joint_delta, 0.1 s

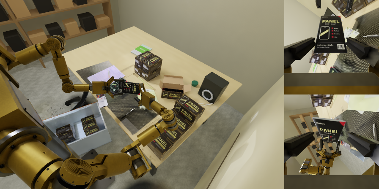R joints -59 76 115 -72 65 97 30, 583 -108 203, 20 90 -39, -34 -30 -89, 91. L joints -15 98 66 -107 -11 77 -100, 556 -7 185, 86 -41 -30, -46 -37 -81, 88. Camera 133 -643 983, 45 47 -76, 72 -69 0

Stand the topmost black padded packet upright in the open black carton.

R508503493514493492490500 L500500500500500500500488
